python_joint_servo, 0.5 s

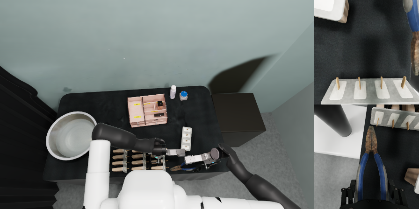R joints 98 96 -126 -124 17 9 58, 220 -243 102, -7 42 -91, 99 16 -1, 65. L joints -100 1 125 -101 -102 50 8, 274 -34 42, 0 -1 -100, -100 -3 0, 62. Camera 54 -21 1227, 47 -1 -88, -2 -100 0
right.servo_j([1.708, 1.679, -2.191, -2.165, 0.305, 0.165, 1.007])
right.gripper.move(0.065)
left.servo_j([-1.741, 0.014, 2.187, -1.760, -1.774, 0.878, 0.145])
left.gripper.move(0.062)

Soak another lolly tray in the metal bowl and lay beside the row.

right.gripper.move(0.054)
left.servo_j([-1.705, 0.020, 2.174, -1.745, -1.751, 0.897, 0.152])
left.gripper.move(0.021)
